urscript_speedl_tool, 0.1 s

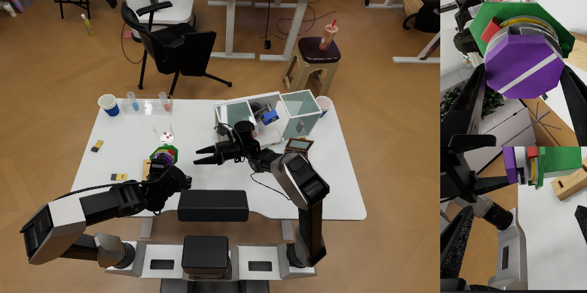R -71 711 378, -98 13 -13, -1 65 76, 90. L -192 710 350, -4 53 85, -14 84 -53, 64. Camera 896, 1 86 51, 100 -1 0

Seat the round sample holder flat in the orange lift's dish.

speedl(in_tool([0.000, 0.000, 0.000, 0.00, 0.00, 0.00]), a=5) # right
rq_move(10) # right
speedl(in_tool([-0.026, -0.014, 0.002, -0.02, -0.06, -0.10]), a=5) # left
rq_move(132) # left
